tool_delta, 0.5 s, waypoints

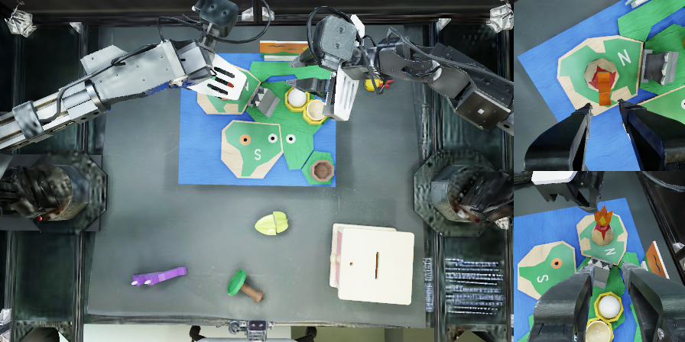R 51 586 196, -79 59 15, 19 1 98, 23. L -94 656 212, 14 96 25, 91 -2 -42, 23. Camera 861, -2 100 5, 100 2 0

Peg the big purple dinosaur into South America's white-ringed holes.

R502497491500501498499 L457538481497490514501
